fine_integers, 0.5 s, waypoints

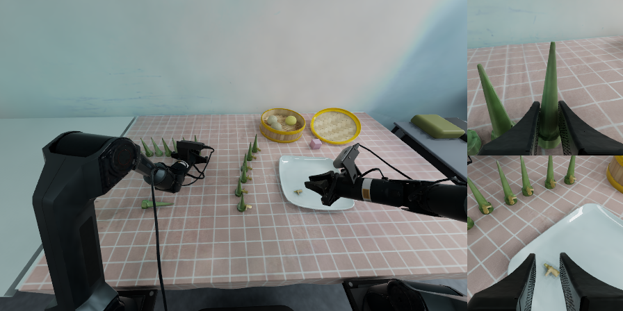R 281 -205 101, 59 54 -60, 67 -74 -1, 23. L 500 190 49, 94 -22 -25, -23 -97 -3, 18. Camera 10 49 515, 69 -3 -72, -4 -100 0
28109,-20452,10084,-23807,-9142,-11802,2297,50037,18959,4893,23718,-3019,18462,1751

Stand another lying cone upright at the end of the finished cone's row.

28108,-20428,10072,-23807,-9140,-11803,2348,51340,19190,4853,23007,-2486,19253,0
